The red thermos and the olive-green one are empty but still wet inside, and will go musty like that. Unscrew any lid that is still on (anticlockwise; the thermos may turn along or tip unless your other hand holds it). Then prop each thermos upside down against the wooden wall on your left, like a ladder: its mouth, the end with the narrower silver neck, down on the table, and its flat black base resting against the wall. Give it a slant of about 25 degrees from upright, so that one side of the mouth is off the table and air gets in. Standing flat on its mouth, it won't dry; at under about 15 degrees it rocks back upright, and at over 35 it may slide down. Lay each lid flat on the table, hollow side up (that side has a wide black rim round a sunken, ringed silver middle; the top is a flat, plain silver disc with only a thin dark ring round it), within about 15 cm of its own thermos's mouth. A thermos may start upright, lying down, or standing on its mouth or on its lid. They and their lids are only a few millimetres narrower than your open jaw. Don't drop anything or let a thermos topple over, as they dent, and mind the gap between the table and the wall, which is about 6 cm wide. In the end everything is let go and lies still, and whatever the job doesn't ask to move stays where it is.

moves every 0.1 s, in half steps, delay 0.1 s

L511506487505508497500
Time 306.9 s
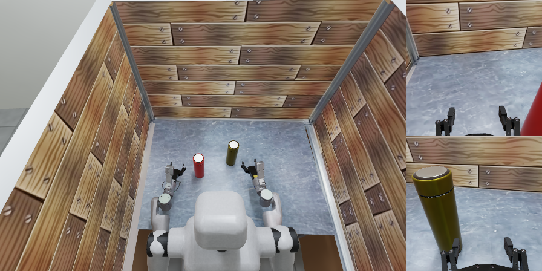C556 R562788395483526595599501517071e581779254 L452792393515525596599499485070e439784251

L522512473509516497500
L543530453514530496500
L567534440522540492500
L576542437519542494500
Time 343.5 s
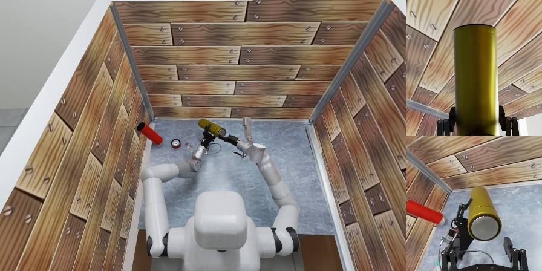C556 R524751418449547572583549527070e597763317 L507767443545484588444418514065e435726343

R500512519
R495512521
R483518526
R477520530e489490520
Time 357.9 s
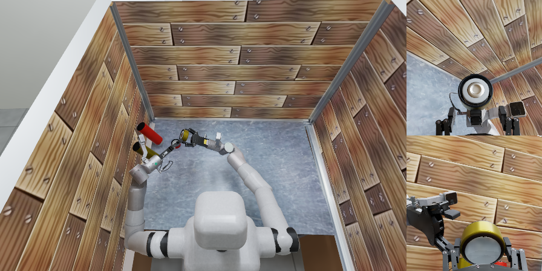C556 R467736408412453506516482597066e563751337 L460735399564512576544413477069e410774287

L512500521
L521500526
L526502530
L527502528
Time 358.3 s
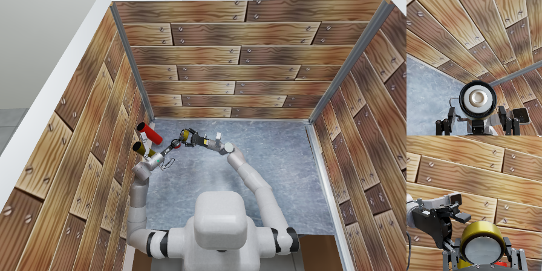C556 R467736408412453506516482597066e563751337 L462736403563512577544413477069e411775290

L522502522
L516502516
L513500513
L508500509
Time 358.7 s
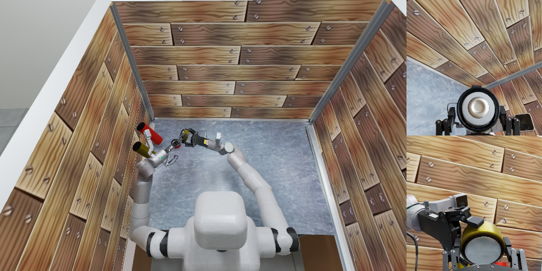C556 R467736408412453506516482597066e564751337 L466736408563511577544413477069e414775294

L507500504
hold
hold
hold
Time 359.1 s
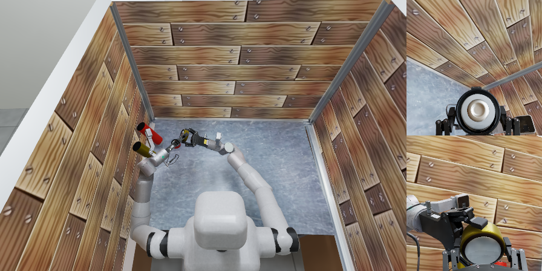C556 R467736408412453506516482597066e564751337 L467736409563511577544413477069e414775295

hold
L500500500501500498472
L500500500501500498472
L498500499500500500476
L498500499500500500476
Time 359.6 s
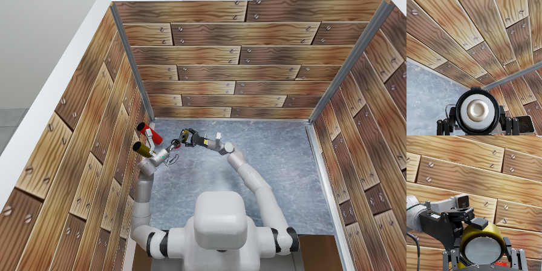C556 R467736408412453506516482597066e563751337 L467736409563511577543413476066e415775295

L500500500500500500476
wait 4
R498500499500500500514
hold
hold
hold
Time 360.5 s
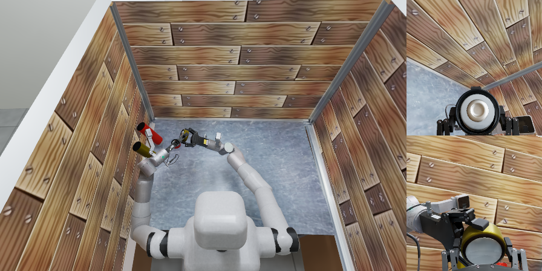C556 R467736408412453506516482597069e563751337 L467736409563511577543413476066e415775295

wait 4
R510506501
R519510500
R534518499 L497502501
R547522499 L497506501499498502490
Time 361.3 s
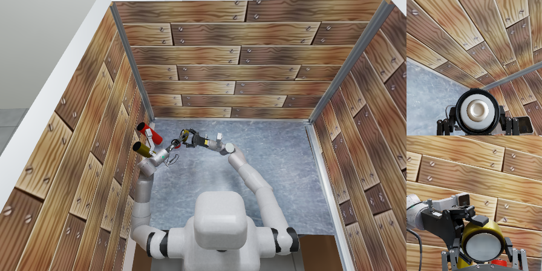C556 R469737408412454506516482597069e565752337 L467736409564511577543413476066e415775295

R553528499 L487528502500492506490
R555526499 L483550501501486511490
R542520499 L473584499500478519490
R530514499 L466606499499472527490
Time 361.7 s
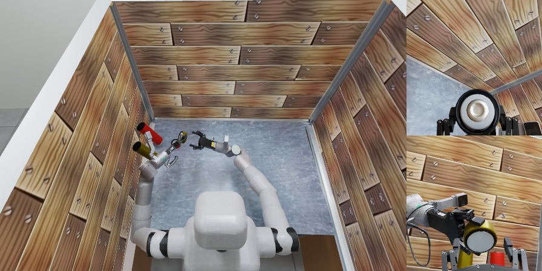C556 R479742407412454506516482597070e570754335 L463744410556514582552417480066e415777291

R513504500 L465628499495468534490
R506500500 L467636497491466539490
Re506490506 L468638496485464544490
Re506490506 L470636494482462547490
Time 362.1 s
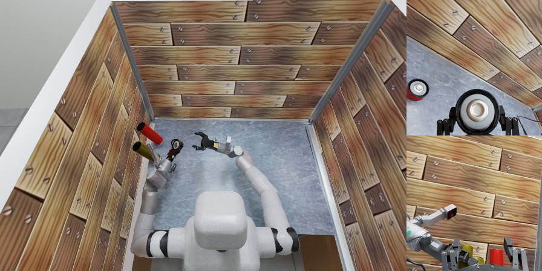C556 R481744407412453506516482597070e572755334 L453769411526529592576435499066e417780281

L473630497477464551490
R499496502 L477630499470466551490
L480616502469468549490e563520544
L484610503466470544490e575518553
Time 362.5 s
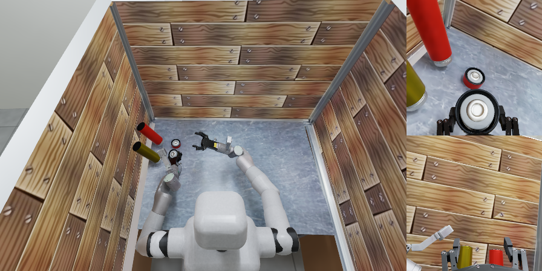C556 R481743407412453506516482597070e572754335 L444796410485548586590471532066e424783283

L494598504471478530490
L496584505478486522490
L497562503487492513490
L501546503494498504490
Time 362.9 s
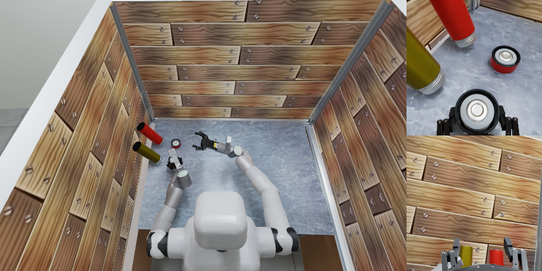C556 R481743407412453506516482597070e572754335 L441815410461557572587498549066e435785291

L503526503e518506496
L502514501e519506494
Re507492504 L503510497
Re507492504 L499506497
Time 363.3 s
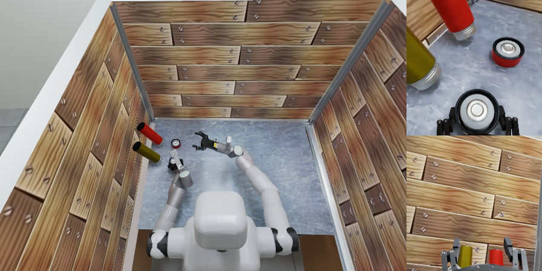C556 R481743407412453506516482597070e572754335 L442819411460557572587499549066e437786291

L499504497
L499504497
L501504498
L501504498
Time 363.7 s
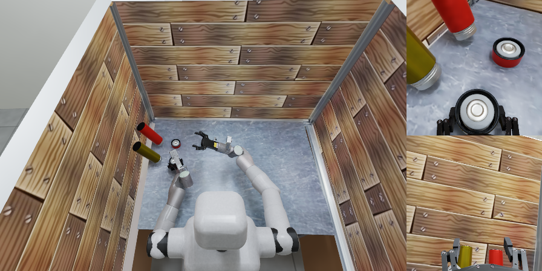C556 R481743407412453506516482597070e573753336 L441819411460557572587499549066e438786291

L501504498
L501504498
L501504498
L501504498
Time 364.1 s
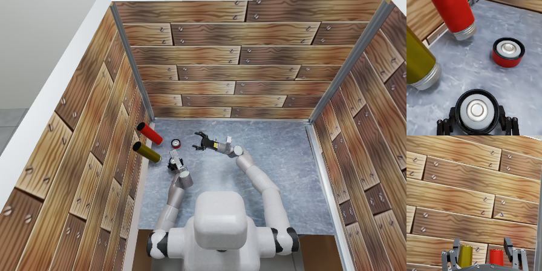C556 R481744407412453506516482597070e573753336 L441819411460557572587499549066e438786291

L501504498
hold
hold
L500504500499500502514
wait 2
L501492503
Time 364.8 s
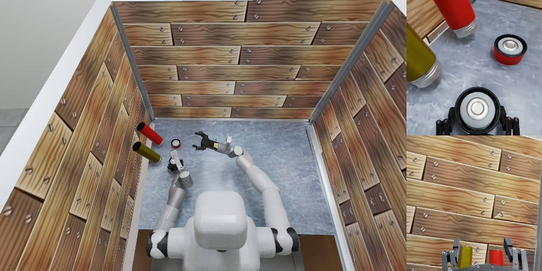C556 R481743407412453506516482597070e573753336 L441821410460558571587500549069e438786291

L501492503
L501492503
L501494503
L499494502
L501490496
L504488493
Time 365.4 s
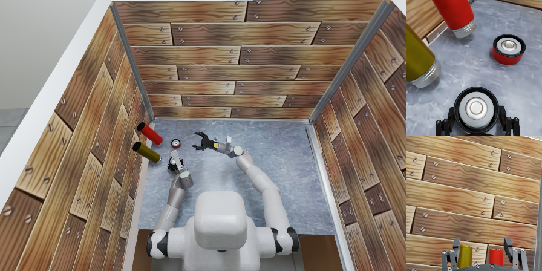C556 R481743407412453506516482597070e573753336 L442820410460557571587500549069e438786290

L511484480
L516480472
L529472459
L534468448e529512457
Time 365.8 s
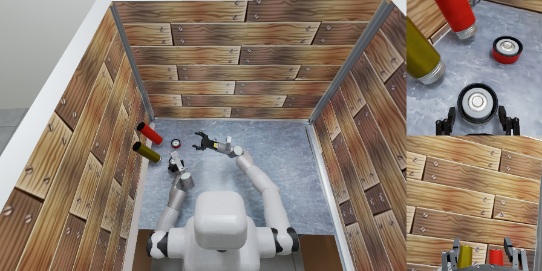C556 R481743407412453506516482597070e573753336 L443816406459557571587501549069e438787287

L535470451e536512455
L529476451
L521480463
L518486472
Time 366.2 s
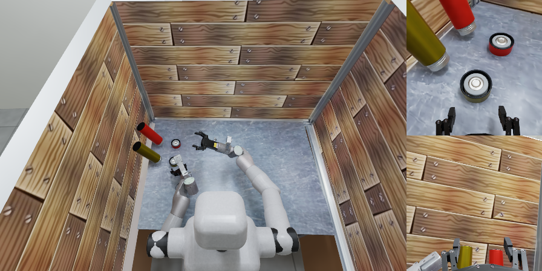C556 R481743407412453506516482597070e573753336 L449810397459557571587501549069e443788280

L511494485e518504483
L506498496e516502491
hold
hold
